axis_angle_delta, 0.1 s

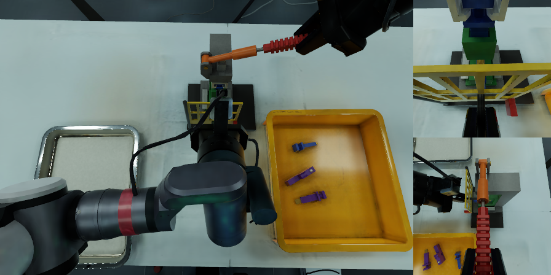R 402 -145 303, -1 51 -86, 100 1 -1, 16. L 321 -14 100, 74 1 -68, 0 -100 0, 9. Camera 139 14 612, 29 0 -96, 1 -100 1

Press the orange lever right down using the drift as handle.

right position: 0.0 0.5 1.2; rotation: -1.00 -0.01 0.00 4.9; gripper: 0.0
left gripper: 0.0
